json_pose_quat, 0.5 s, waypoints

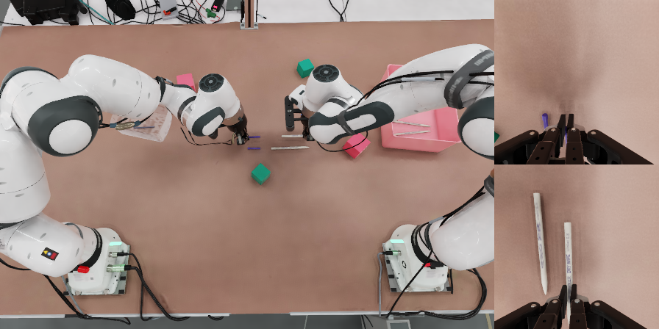R 412 -198 35, -2 -2 -100, 100 0 -2, 9. L 406 29 30, 0 -25 -97, 100 2 -1, 7. Camera -93 21 1040, 36 0 -93, -1 -100 -1
{"right": {"position": [0.412, -0.198, 0.035], "rotation": [0.000, 0.708, 0.707, -0.012], "gripper": 0.009}, "left": {"position": [0.406, 0.029, 0.030], "rotation": [0.088, 0.693, 0.710, -0.090], "gripper": 0.007}}

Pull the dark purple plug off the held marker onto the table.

{"right": {"position": [0.422, -0.203, 0.038], "rotation": [0.123, 0.689, 0.704, -0.123], "gripper": 0.000}, "left": {"position": [0.409, 0.024, 0.023], "rotation": [0.090, 0.694, 0.709, -0.093], "gripper": 0.026}}
